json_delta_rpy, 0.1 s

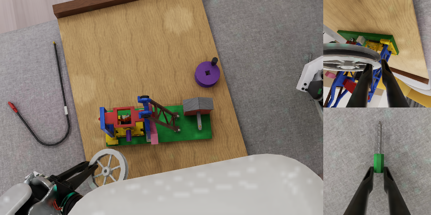R 312 -347 32, 39 -12 -91, -45 -89 -8, 12. L 213 150 94, 39 -65 -66, 50 75 -44, 11. Camera 163 17 781, 19 -4 -98, -20 -98 0

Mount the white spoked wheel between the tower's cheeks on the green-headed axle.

{"right": {"grip": 0.00}, "left": {"position": {"x": -0.7, "y": -2.7, "z": 4.4}, "rotation": {"roll": -2.3, "pitch": 1.5, "yaw": 0.9}, "grip": 0.00}}
